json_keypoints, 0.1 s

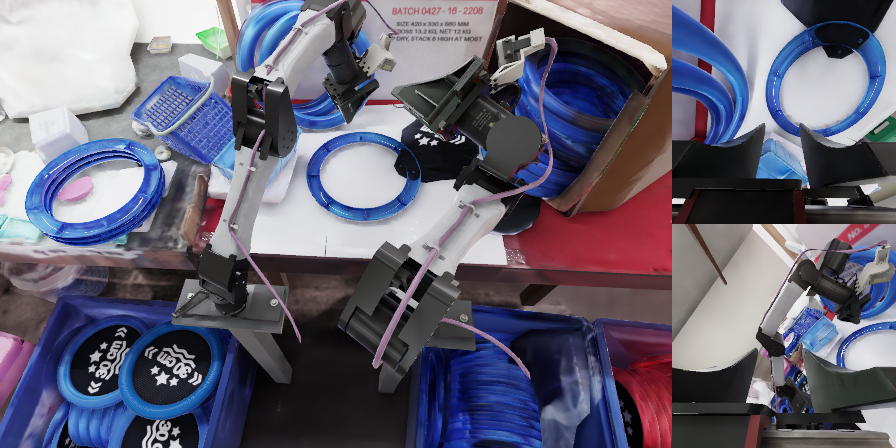R 217 -126 376, 66 74 13, 53 -33 -78, 71. L 456 -8 139, 15 -30 -94, -87 -49 2, 54. Camera -260 -72 762, 53 8 -84, 10 -100 -3
{"right": {"points": [138.4, -215.3, 360.6, 192.8, -111.0, 411.6, 241.3, -141.2, 341.1]}, "left": {"points": [438.1, 28.1, 251.6, 423.7, -25.9, 139.2, 488.1, 10.4, 137.8]}}

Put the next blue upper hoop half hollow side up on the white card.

{"right": {"points": [138.3, -215.2, 360.8, 192.9, -110.9, 411.4, 240.9, -140.9, 341.8]}, "left": {"points": [437.8, 28.9, 252.5, 424.6, -25.7, 140.2, 488.8, 10.5, 139.2]}}
